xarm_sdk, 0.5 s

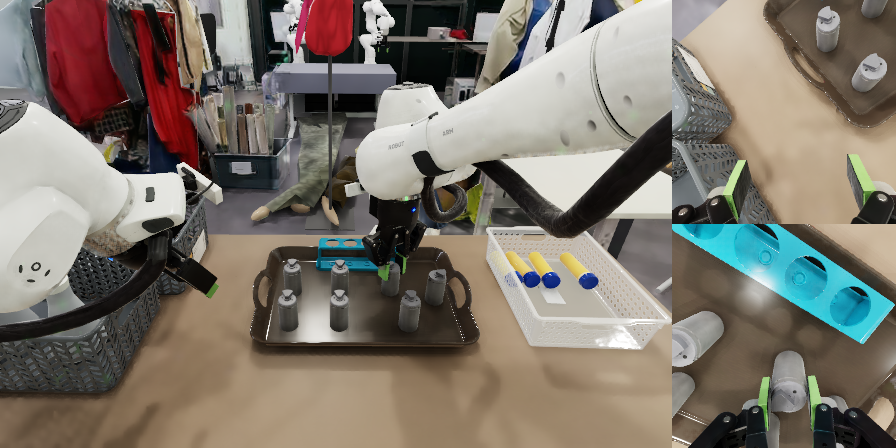R 614 -106 59, 0 1 -100, 54 -84 -1, 35. L 478 228 142, 48 -20 -85, -52 -85 -9, 85. Camera -17 0 532, 86 0 -51, 1 -100 0
right.set_servo_cartesian([613.6, -106.0, 59.5, -179.6, 0.0, 32.5])
right.set_gripper_position(347)
left.set_servo_cartesian([477.5, 228.4, 141.9, -173.9, -30.7, -34.9])
left.set_gripper_position(850)

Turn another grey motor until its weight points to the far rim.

right.set_servo_cartesian([613.6, -104.6, 60.8, -179.8, 0.1, -24.5])
right.set_gripper_position(0)
